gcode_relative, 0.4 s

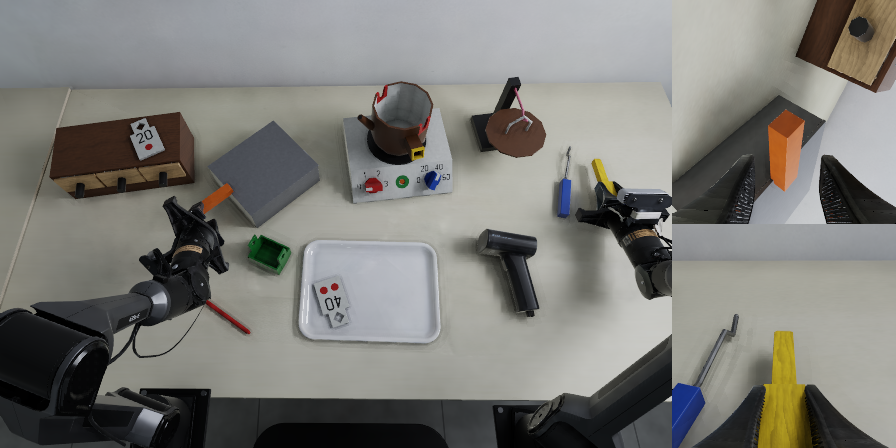R 463 -500 37, 94 5 -32, 5 -100 -2, 22. L 349 287 95, 81 17 -56, 45 43 78, 37. Camera 0 -1 855, 41 5 -91, 5 -100 -3

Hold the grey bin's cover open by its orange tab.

T1 G91 G1 X-0.9 Y2.0 Z-12.5 A0.2 B0.0 C0.1 S0.1
T2 G91 G1 X0.0 Y0.0 Z0.0 A0.0 B0.0 C0.0 S38.0
